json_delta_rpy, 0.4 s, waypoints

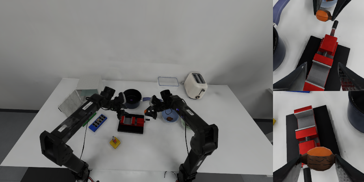R 354 -78 138, 6 72 -69, 96 -24 -17, 46. L 325 64 191, 19 -67 -72, -96 -28 0, 44. Camera -80 8 824, 68 -1 -73, 3 -100 3

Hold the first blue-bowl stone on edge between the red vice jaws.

{"right": {"position": {"x": -16.3, "y": 56.6, "z": 11.3}, "rotation": {"roll": 7.8, "pitch": -6.2, "yaw": 15.8}, "grip": 0.45}, "left": {"position": {"x": -4.4, "y": -0.5, "z": 2.5}, "rotation": {"roll": 22.0, "pitch": -28.6, "yaw": -45.1}}}
